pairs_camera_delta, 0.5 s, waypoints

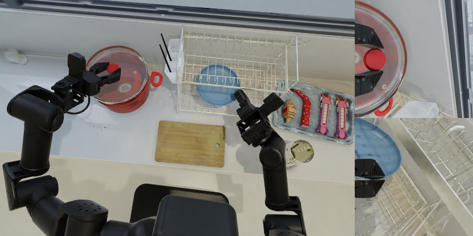R 265 -107 975, -4 -62 78, 78 46 41, 7. L -252 -193 895, 37 -50 78, 89 44 -14, 48. Camera 1019, 0 -29 -96

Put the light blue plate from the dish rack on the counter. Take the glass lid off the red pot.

R: position x=-44 y=+109 z=-51 rotation rx=-2.2 ry=+0.9 rz=-11.8 grip=-7 | L: position x=-74 y=+83 z=-44 rotation rx=+5.8 ry=-3.1 rz=-16.2 grip=-22
